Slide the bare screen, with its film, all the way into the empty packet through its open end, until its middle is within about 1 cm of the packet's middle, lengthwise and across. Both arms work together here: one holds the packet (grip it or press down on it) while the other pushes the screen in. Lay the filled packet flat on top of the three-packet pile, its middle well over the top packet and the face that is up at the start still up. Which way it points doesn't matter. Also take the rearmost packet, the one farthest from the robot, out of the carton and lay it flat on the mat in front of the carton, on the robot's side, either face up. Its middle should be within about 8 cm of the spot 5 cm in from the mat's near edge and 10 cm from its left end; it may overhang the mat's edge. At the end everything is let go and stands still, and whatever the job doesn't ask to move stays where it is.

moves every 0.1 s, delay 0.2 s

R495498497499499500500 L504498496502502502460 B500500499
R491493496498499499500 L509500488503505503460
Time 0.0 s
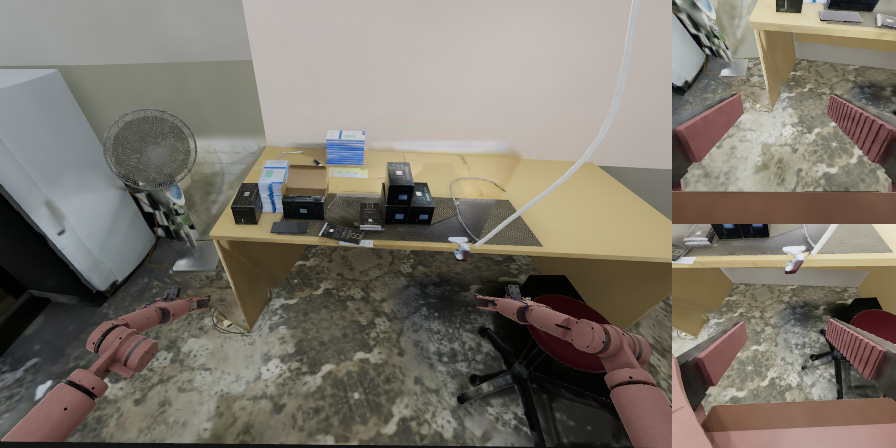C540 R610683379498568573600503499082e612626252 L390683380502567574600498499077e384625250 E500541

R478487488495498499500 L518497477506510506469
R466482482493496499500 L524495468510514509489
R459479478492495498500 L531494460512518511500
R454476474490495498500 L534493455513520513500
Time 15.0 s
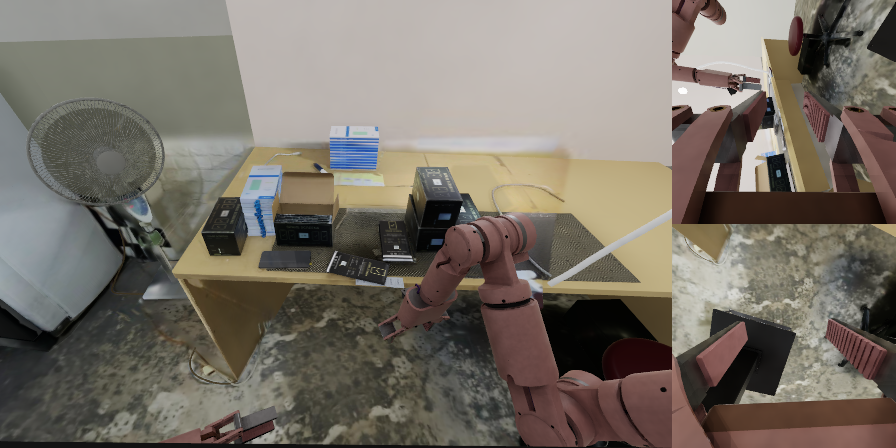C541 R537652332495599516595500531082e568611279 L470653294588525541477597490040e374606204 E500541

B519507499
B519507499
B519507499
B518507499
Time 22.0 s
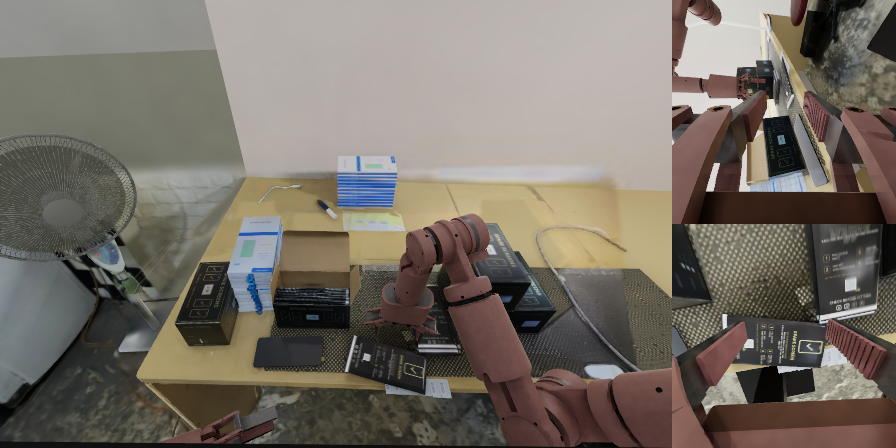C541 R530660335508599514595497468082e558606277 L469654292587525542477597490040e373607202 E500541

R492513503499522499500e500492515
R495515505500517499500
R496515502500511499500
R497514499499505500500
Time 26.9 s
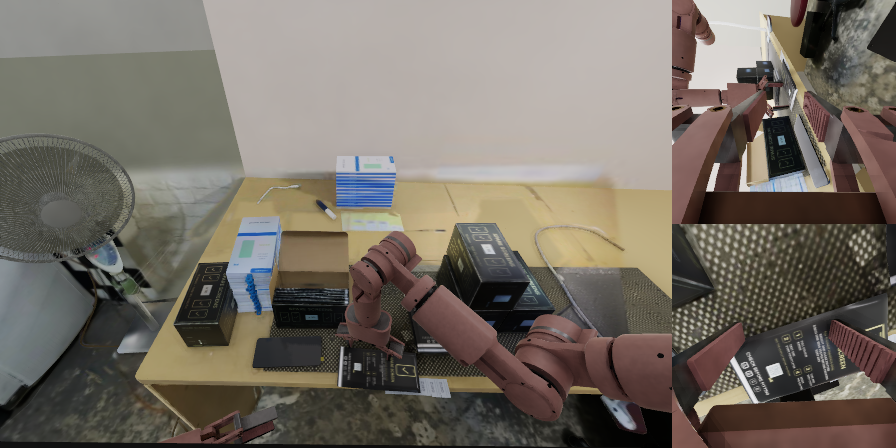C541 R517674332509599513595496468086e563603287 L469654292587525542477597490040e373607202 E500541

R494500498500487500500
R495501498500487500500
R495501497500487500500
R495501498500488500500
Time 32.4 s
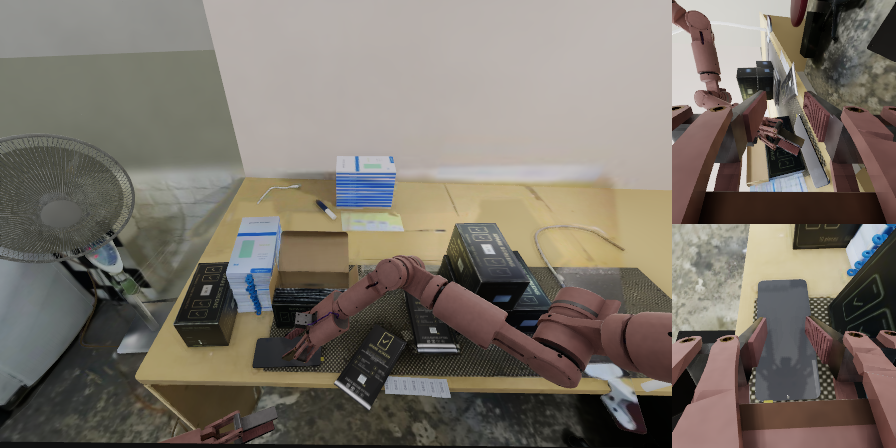C541 R468668332436577498498501600044e575603297 L469654292587525542477597490040e373607202 E500541

hold
R500501500
R500502500
hold
R500502500
R500503500
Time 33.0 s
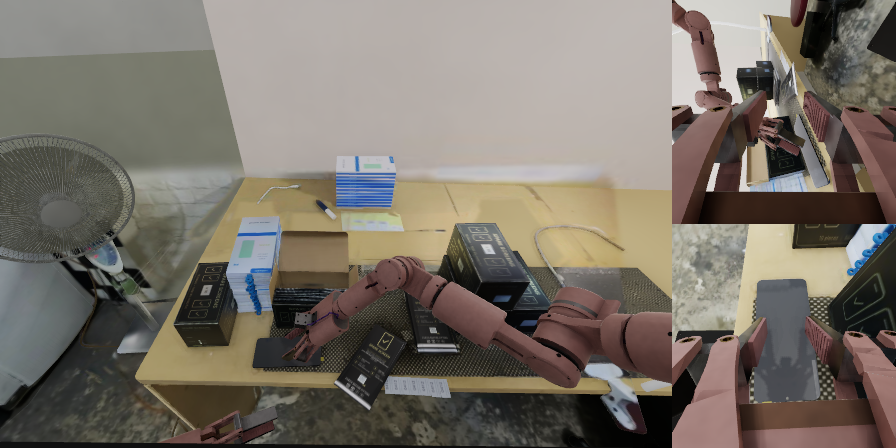C541 R468669332436577499498500600044e575603297 L469654292587525542477597490040e373607202 E500541

R500503500
R500502499
R500502500
R500503500
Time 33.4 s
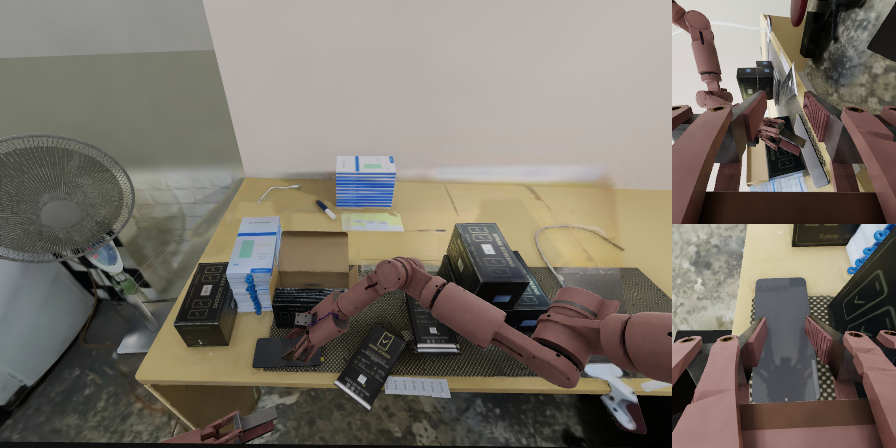C541 R468669332436577499498500600044e574603296 L469654292587525542477597490040e373607202 E500541

R500502500
R499502500
R500503500
R500503499
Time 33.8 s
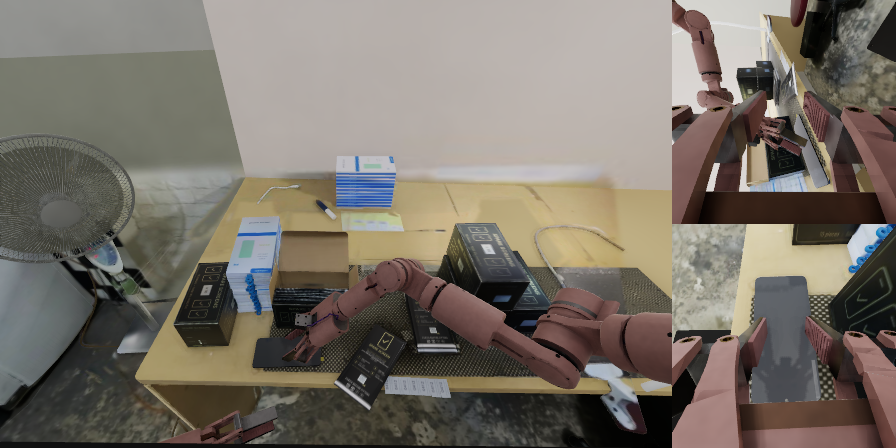C541 R467670332436577499498500600044e574603296 L469654292587525542477597490040e373607202 E500541

R500503500
R500500500
R500500500
hold
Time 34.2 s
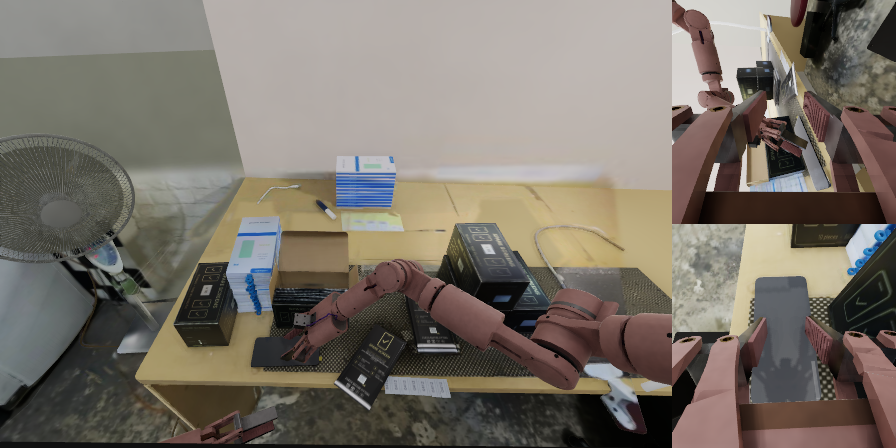C541 R467670332436577499498500600044e574603296 L469654292587525542477597490040e373607202 E500541

hold
R500501499
R500502499
R500502494
R500502490
R500502490
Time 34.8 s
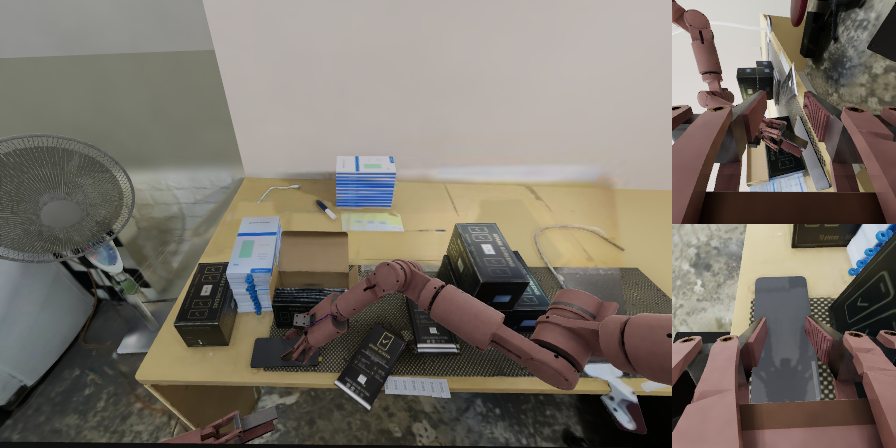C541 R466670331435576499498500600044e574604295 L469654292587525542477597490040e373607202 E500541

R500502492
R500501496
R500501498
hold
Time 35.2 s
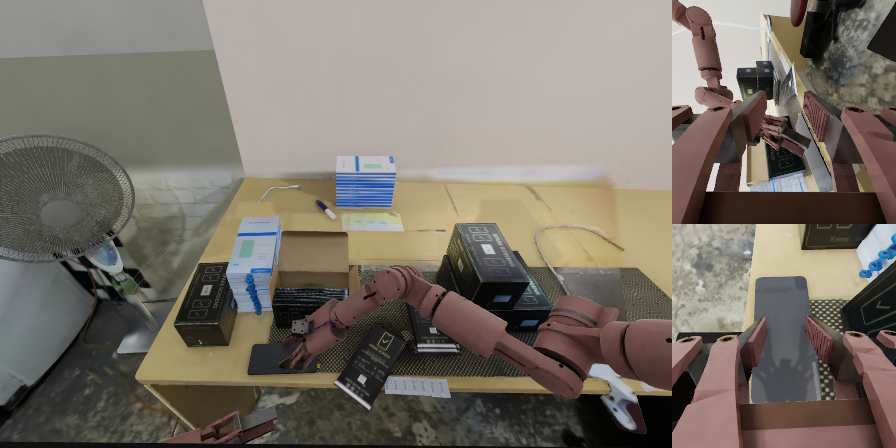C541 R466670328435576499498500600044e575606294 L469654292587525542477597490040e373607202 E500541

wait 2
R501499500
R502497500
R503498500500500502537
R503500499500501502537
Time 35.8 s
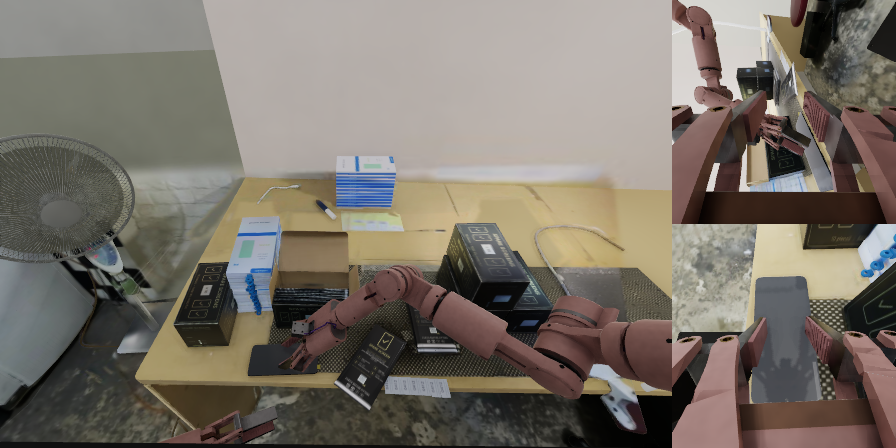C541 R466670328436577499498500600044e576606294 L469654292587525542477597490040e373607202 E500541

R504501499500501502525
R504501499500501503508
R504501499
R504500499500500502500
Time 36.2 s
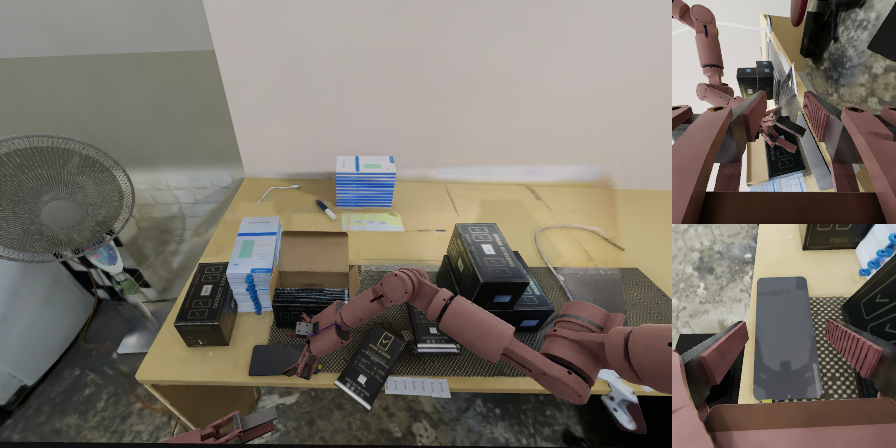C541 R468670327433574500499500600080e579608293 L469654292587525542477597490040e373607202 E500541

R504500499500500503500
R505502499500501502500
R504501499500501502500
R502501499
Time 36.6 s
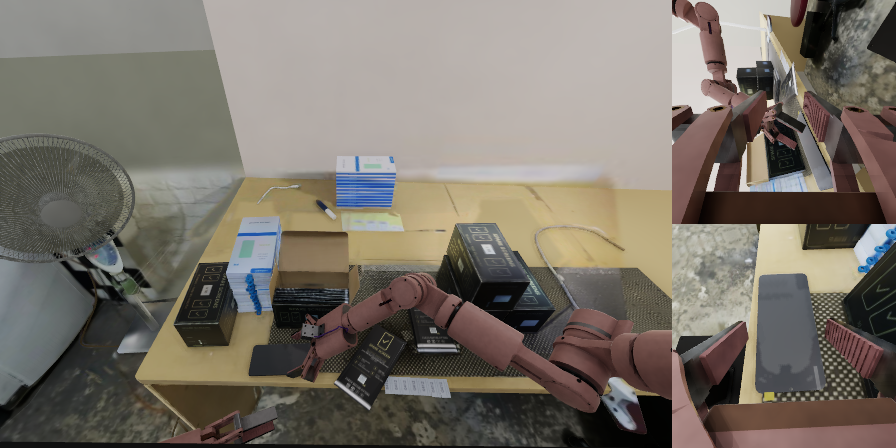C541 R470670327431572500500500600080e582611291 L469654292587525542477597490040e373607202 E500541

hold
hold
hold
hold
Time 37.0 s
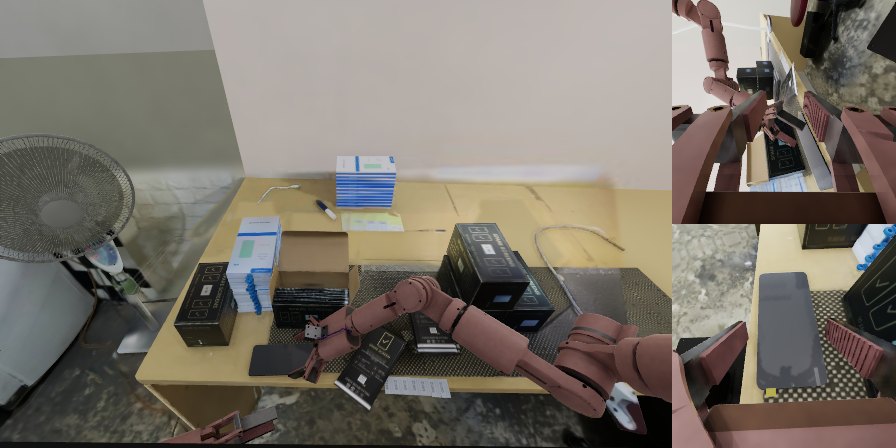C541 R470670326430571500500500600080e583612290 L469654292587525542477597490040e373607202 E500541

R500501500
R501502501
hold
R501502500499499500500
R501502501
hold
R500502501
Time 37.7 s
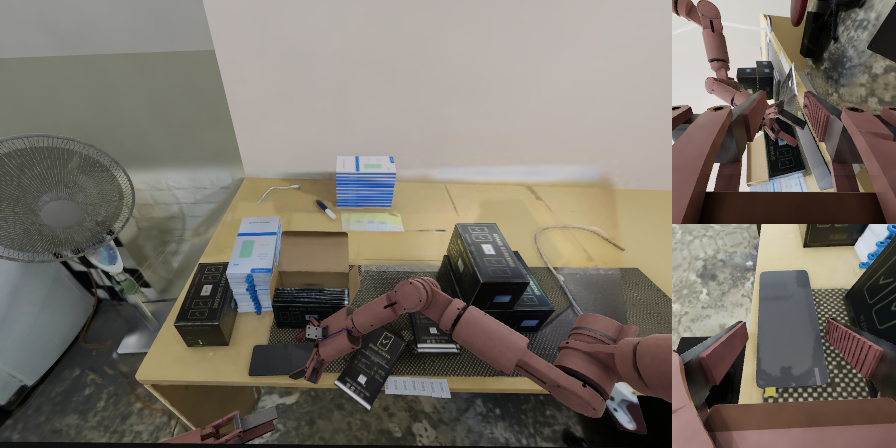C541 R471671327430571499499501600080e583612291 L469654292587525542477597490040e373607202 E500541

R500503500500499500500
hold
R500501501
R500502500
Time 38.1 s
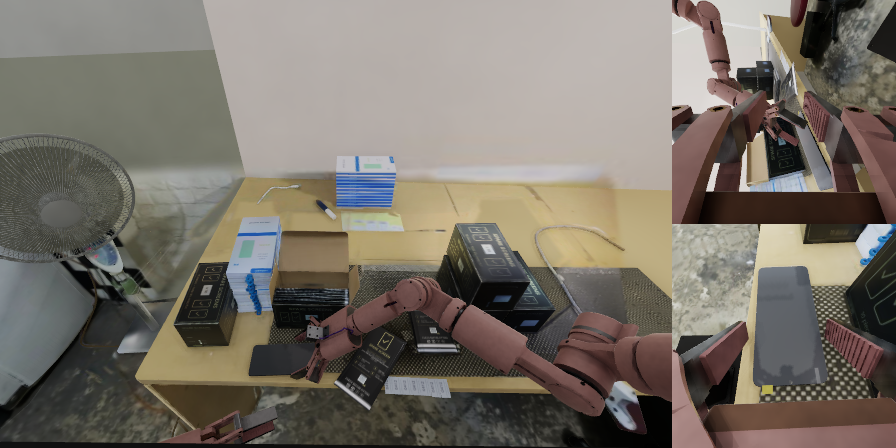C541 R471672327430571498499501600080e583611291 L469654292587525542477597490040e373607202 E500541

R500502500
R500503500
R500503500
R500503500
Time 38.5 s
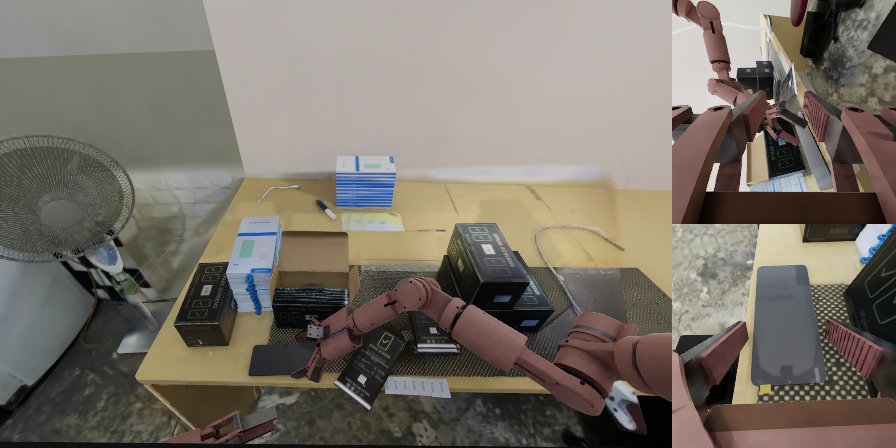C541 R471672327430571499499501600080e583611291 L469654292587525542477597490040e373607202 E500541

R500503500
R500502500
R500500500
hold
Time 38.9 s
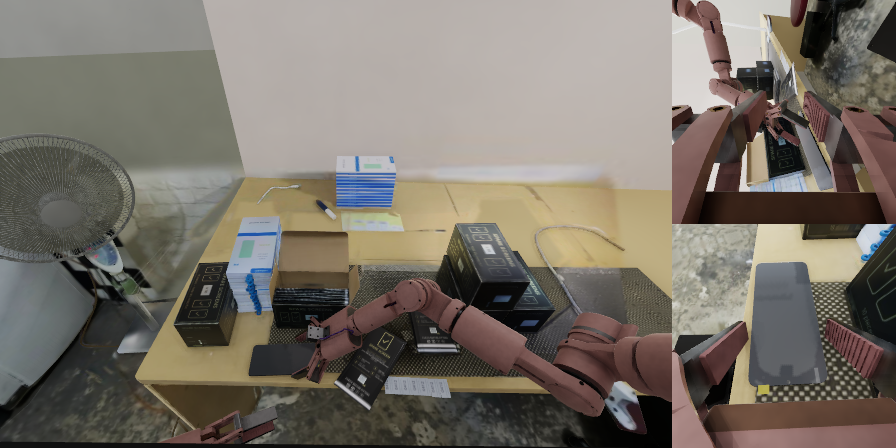C541 R471673327430571499499501600081e583612291 L469654292587525542477597490040e373607202 E500541

hold
hold
R500499500500500500460
R500498500500500500460
R500499500500500500460
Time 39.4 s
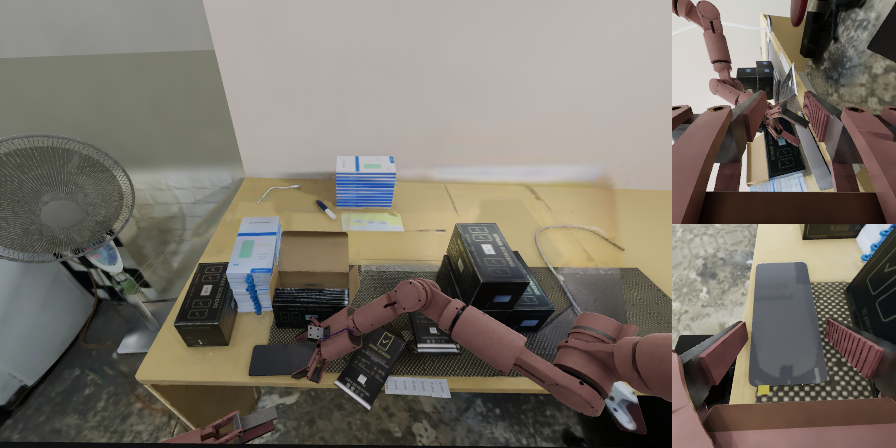C541 R471672328429571499499500600072e583611291 L469654292587525542477597490040e373607202 E500541

R500500500500500500460
R500500500500500500460
hold
R500495500
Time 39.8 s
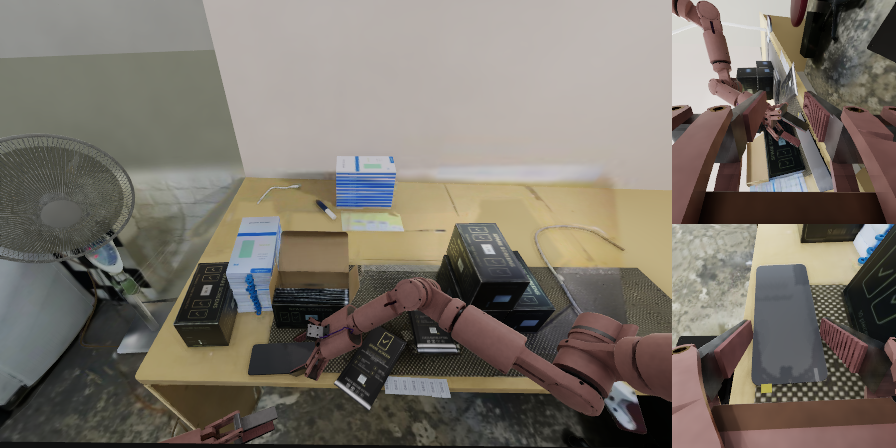C541 R471672328430571499499501600072e583611291 L469654292587525542477597490040e373607202 E500541

R500490500
R503478499
R507469497
R519469497
R531471496
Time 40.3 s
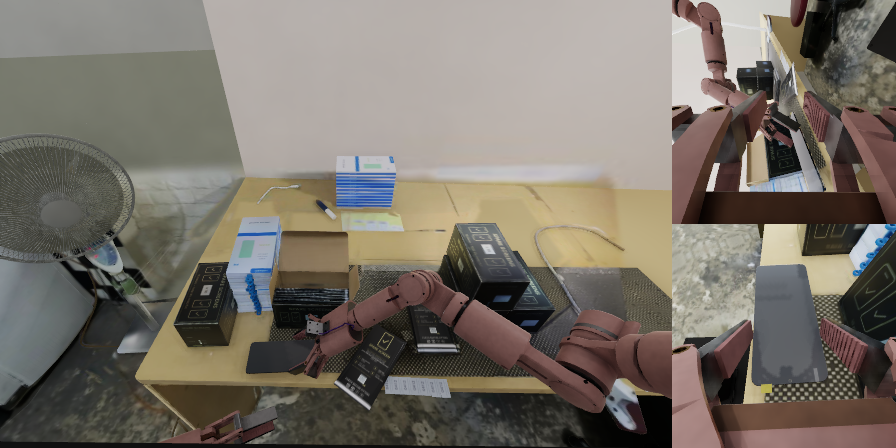C541 R473661326429571498499501600072e589612293 L469654292587525542477597490040e373607202 E500541

R544476496
R553481496
R562487494500497500490 L503502502501500499500
R568490493500495499490 L505503503
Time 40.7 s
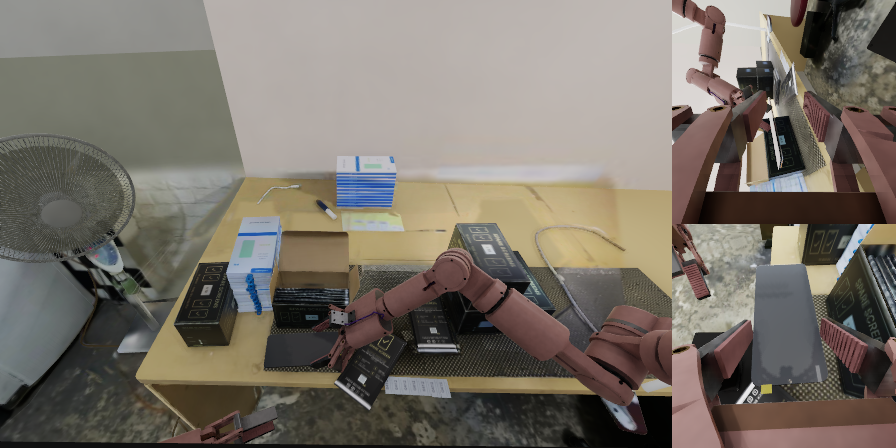C541 R490652323429571498498501600072e603612294 L469654292587525542477597490040e374607203 E500541

R570495493501493499490 L512507506501501497500
R569498491501490500490 L519510509501502495500
R570500491500490499490 L528513515502503494500
R569501492500490499490 L535516517504504493500
